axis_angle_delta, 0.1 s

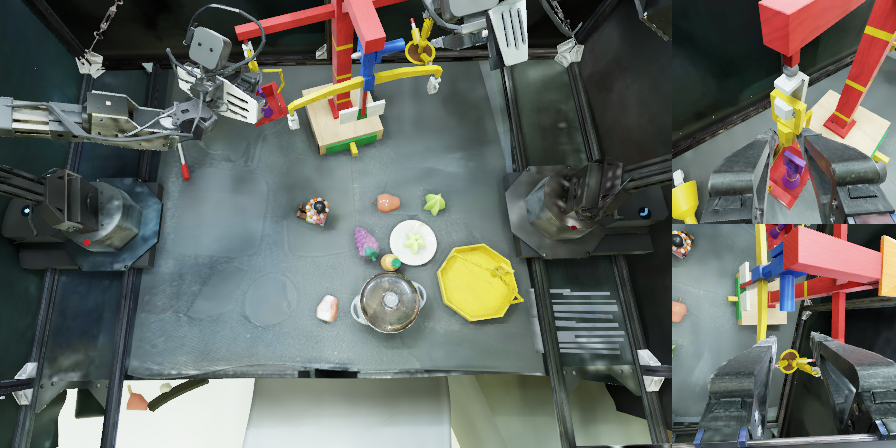R 136 -140 412, 29 56 -78, 83 26 50, 27. L 218 138 228, 80 -45 -40, -50 -87 -1, 15. Camera -257 -3 828, 29 0 -96, -2 -100 0

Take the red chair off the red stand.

right position: 0.0 0.0 0.0; rotation: -0.60 -0.22 0.77 0.1; gripper: 2.8
left position: -0.1 -0.4 0.7; rotation: -0.44 -0.54 -0.72 1.3; gripper: 0.0
